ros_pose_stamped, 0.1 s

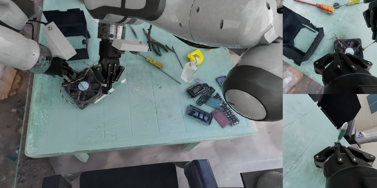R 388 51 80, -75 17 -64, -37 69 62, 11. L 482 169 47, 22 -38 -90, -86 -51 0, 5. Camera 76 5 705, 42 -10 -90, -11 -99 6
right_pose: {position: {x: 0.3879, y: 0.0508, z: 0.0800}, orientation: {x: 0.316, y: -0.849, z: -0.234, w: 0.354}}
right_gripper: {position: 0.0115}
left_pose: {position: {x: 0.4819, y: 0.1687, z: 0.0470}, orientation: {x: 0.847, y: -0.482, z: 0.196, w: 0.113}}
left_gripper: {position: 0.0054}

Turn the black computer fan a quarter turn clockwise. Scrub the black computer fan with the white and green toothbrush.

right_pose: {position: {x: 0.3972, y: 0.0501, z: 0.0775}, orientation: {x: 0.415, y: -0.802, z: -0.276, w: 0.330}}
right_gripper: {position: 0.0000}
left_pose: {position: {x: 0.4807, y: 0.1695, z: 0.0431}, orientation: {x: 0.848, y: -0.481, z: 0.194, w: 0.110}}
left_gripper: {position: 0.0004}
